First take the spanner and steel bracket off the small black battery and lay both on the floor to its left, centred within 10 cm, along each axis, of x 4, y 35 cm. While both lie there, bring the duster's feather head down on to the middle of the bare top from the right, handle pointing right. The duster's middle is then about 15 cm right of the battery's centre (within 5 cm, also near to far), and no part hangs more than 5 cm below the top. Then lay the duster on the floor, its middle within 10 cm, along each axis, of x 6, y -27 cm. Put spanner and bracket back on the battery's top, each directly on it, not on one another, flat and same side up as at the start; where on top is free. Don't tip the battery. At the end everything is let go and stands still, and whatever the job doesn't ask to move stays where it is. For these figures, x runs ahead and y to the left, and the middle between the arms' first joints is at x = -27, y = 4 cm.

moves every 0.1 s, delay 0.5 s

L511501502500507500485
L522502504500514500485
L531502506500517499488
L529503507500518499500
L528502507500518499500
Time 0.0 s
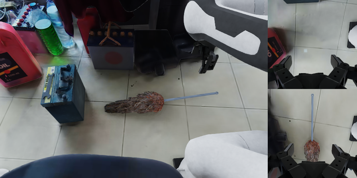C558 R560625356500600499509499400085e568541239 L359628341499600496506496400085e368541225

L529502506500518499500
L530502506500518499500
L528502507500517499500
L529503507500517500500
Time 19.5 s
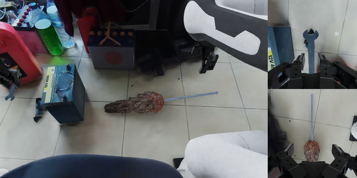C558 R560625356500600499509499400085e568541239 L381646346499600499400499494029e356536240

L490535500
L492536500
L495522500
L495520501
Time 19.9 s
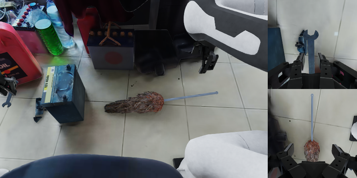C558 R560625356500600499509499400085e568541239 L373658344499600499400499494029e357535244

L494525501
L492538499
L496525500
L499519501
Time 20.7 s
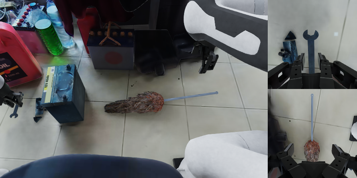C558 R560625356500600499509499400085e568541239 L366683343499600499400499494029e362534270

L500510501
L501510500
L500510500
L500508501
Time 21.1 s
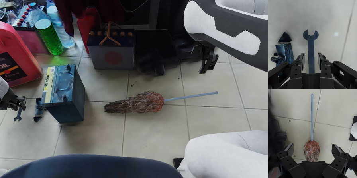C558 R560625356500600499509499400085e568541239 L365692343499600499400499494029e366536282

L500507501
L501507501
L501508500
L499506500
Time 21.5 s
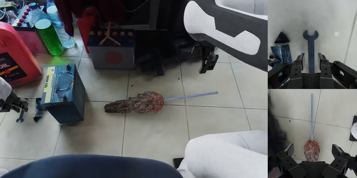C558 R560625356500600499509499400085e568541239 L365697343499600499400499494029e369538288

L499502500
hold
hold
hold
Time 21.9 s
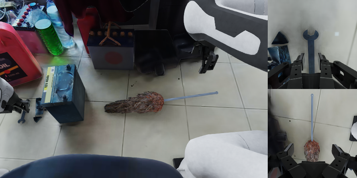C558 R560625356500600499509499400085e568541239 L366700344499600499400499494029e370539292

R497512500500500500460 L501499500500499500514
R494524499500500500460 L501499500500499500514
R491536500500500500464 L501499500500500500514
R491536501501500500473 L500500499500500500508
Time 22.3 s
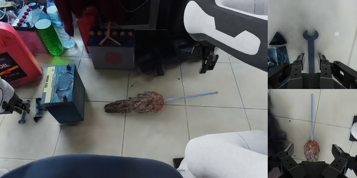C558 R560625356500600499509499400085e568541239 L365701344499600500400499494029e370540294

R492531501501500500482
R492531500501500500491 L499493500
R491533501 L499485501
R491532501 L501483500
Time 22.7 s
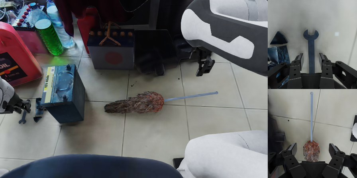C558 R558634356501600498509498400063e568540241 L366701344499600500400499493043e370540294

R491532501 L501485499
R491533501 L500488499
R492533500500499501500 L500487499
R492530501 L500492499
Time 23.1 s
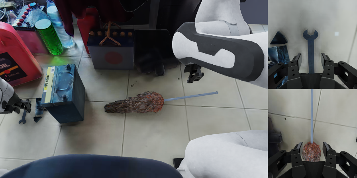C558 R556645355501600499509499400045e568538245 L365699344499600500400499493043e370539292

R493524501
R494522501 L500502500
R495519500
R496513501
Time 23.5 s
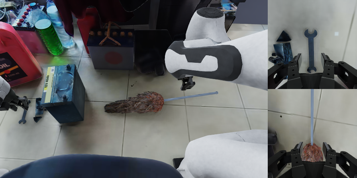C558 R552658355501600499510499400045e567535254 L365693344499600500400499493043e367536284

R496510501
R497509500
R497509500
R497508500
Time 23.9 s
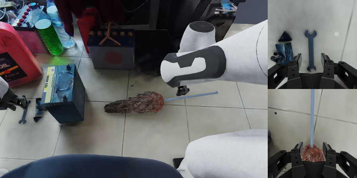C558 R550669355500600499510499401045e565533264 L365691344499600500400499493043e365535281

R497508501
R497508501
R498507500
R498503500
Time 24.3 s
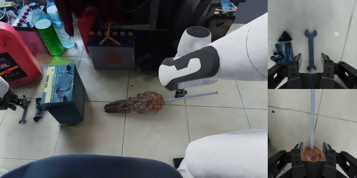C558 R549673355500600499510499401045e564533270 L365691344499600500400499493043e366535281

hold
hold
hold
R498512501
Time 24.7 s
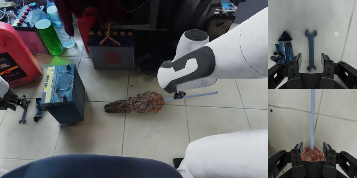C558 R548675355500600499510499401045e564533273 L365692344499600500400499493043e366535281

R497524501
R497532501
R499530501
R500520502
R501516501
R500511502
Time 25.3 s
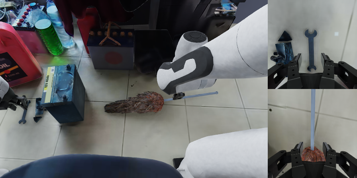C558 R548680355500600499510499401045e563533278 L365692344499600500400499493043e366535281

R500510501
R501506501501500500460
R501503501501500500460
R501500500500500500460
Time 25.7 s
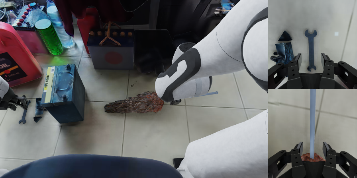C558 R547689355500600499510499401045e561535291 L365692344499600500400499493043e366535281

R501500500500500500467
R501500500500500500476
R500500500500500500486
R500500500500500500490
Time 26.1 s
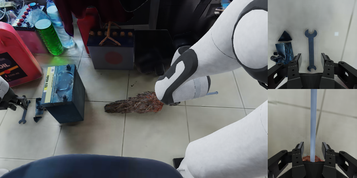C558 R547692355500600500510500401037e560536296 L365692344499600500400499493043e366535281

R500500500500500500491
R500500500500500500492
R500500500500500500492
hold
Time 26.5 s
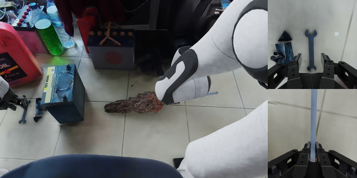C558 R547692355500600500510500400010e560536296 L365692344499600500400499493043e366535281

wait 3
R500488500
R500476500
R500468499
R500472498
R500487498
R499497500
hold
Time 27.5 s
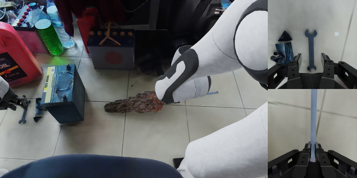C558 R547690356500600500510500400008e561535293 L365692344499600500400499493043e366535281

hold
hold
hold
hold
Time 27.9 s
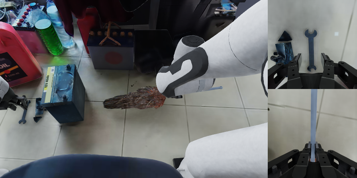C558 R547681355500600500510500400008e562533280 L365692344499600500400499493043e366535281

hold
hold
hold
hold
R498485502
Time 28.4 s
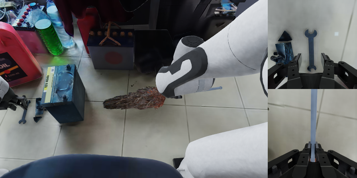C558 R547681355500600500510500400008e562533280 L365692344499600500400499493043e366535281

R497470504
R495450506
R494444505499501499493
R492443506499502499493
R491445507
R487447506500502500493
R482448505
